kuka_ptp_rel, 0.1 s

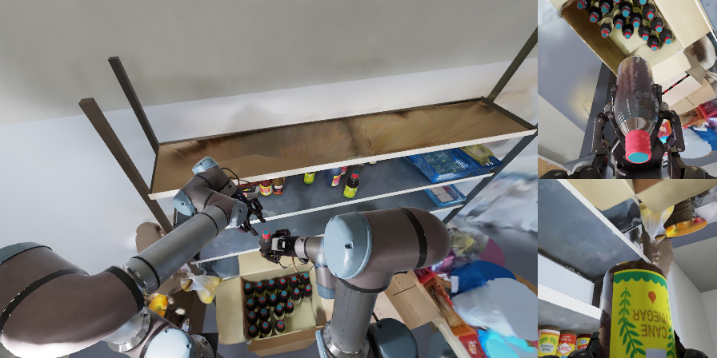R joints 94 -73 153 -207 -44 -43, 364 44 106, 37 75 -55, -90 44 0, 60. L joints 61 -91 115 -113 -129 92, 372 62 232, -32 -56 -77, 87 -50 0, 56. Camera -92 26 992, 68 -1 -73, -4 -100 -2

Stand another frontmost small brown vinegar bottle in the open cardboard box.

R: GRIP(20.5)
L: PTP_REL {A1 -0.68, A2 0.30, A3 0.87, A4 -1.69, A5 0.00, A6 -0.88}
L: GRIP(56.9)
